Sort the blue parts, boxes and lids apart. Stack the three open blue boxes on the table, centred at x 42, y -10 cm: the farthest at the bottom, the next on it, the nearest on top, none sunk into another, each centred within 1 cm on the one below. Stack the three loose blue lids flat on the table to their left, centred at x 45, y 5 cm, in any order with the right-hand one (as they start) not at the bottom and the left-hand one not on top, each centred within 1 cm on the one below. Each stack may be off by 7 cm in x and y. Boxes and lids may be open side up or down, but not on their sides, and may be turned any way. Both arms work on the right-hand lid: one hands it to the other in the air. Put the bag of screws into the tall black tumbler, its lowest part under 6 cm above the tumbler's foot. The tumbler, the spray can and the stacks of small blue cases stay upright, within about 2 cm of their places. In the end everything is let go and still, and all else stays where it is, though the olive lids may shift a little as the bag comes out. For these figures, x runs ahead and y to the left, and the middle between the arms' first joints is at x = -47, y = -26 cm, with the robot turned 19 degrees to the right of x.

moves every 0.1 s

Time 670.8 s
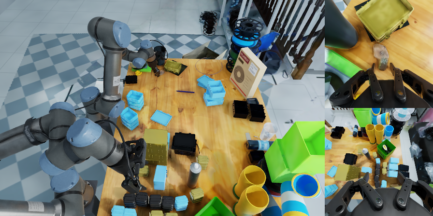C550 R487684327548588498498499400087 L489788579522597513552500414049

hold
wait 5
L500498501504500494500
L500495501508499488500
L500494500510499483500
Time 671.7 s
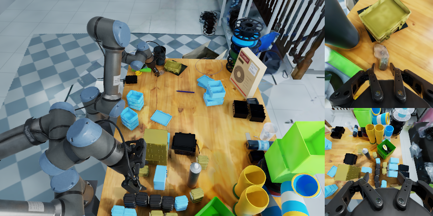C550 R487684327548588498498499400087 L489787579531593519552500415049

L501494500510499482500
L501496500510500482500
L500498500511500482500
L500498500511500483500
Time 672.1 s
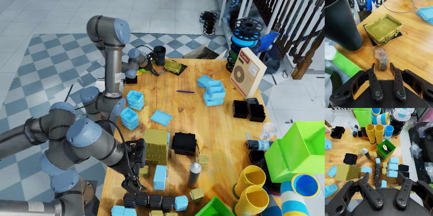C550 R487684327548588498498499400087 L489786579550580531553500415049

L500498499511499483500
L500498499510499483500
L499498499510499482500
L500499500506500489500
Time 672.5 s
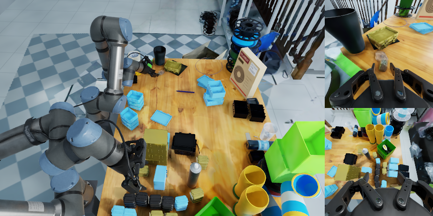C550 R487684327548588498498499400087 L489785579565563541553500415049

L500500499502500495500
hold
hold
hold
L502501501500498500500
